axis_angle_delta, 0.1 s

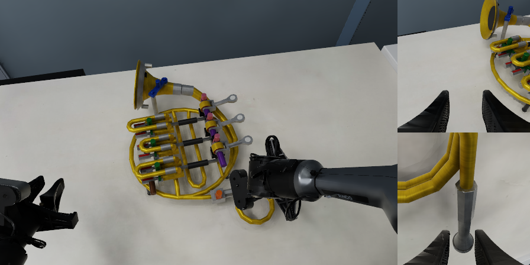R 270 -209 76, 30 -47 -83, 94 3 33, 23. L 282 261 196, 86 -28 -42, -31 -95 0, 31. Camera -5 37 736, 54 -9 -83, -17 -99 0

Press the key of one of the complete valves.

right position: 0.0 0.0 0.1; rotation: -0.08 0.08 0.99 0.1; gripper: 2.0
left position: 0.0 0.0 0.0; rotation: 0.52 0.45 0.72 0.1; gripper: 3.1
